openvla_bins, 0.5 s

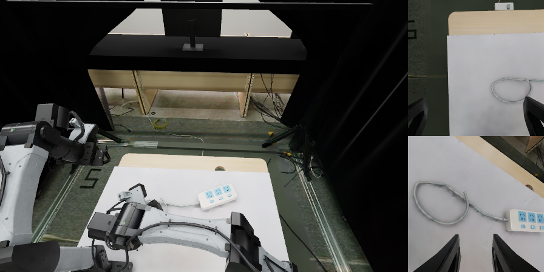R -168 242 629, 1 3 100, 87 -50 1, 35. L -374 76 638, 6 31 95, 100 3 -7, 98. Camera 815, 0 -70 -71

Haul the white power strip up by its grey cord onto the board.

129 128 128 128 128 128 93 128 128 128 128 128 128 255
